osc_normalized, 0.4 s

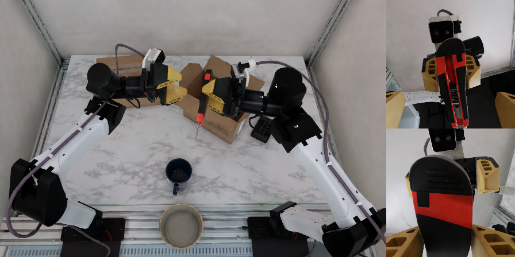R 243 -46 429, 22 97 -4, 15 -7 -99, 38. L 276 17 424, -5 -99 15, -22 16 96, 80. Camera -157 6 973, 49 -3 -87, -1 -100 3

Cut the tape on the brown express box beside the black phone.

[0.010, 0.012, -0.011, -0.008, 0.007, -0.010, 1.00, -0.043, -0.057, 0.004, -0.013, 0.131, -0.089, -0.72]
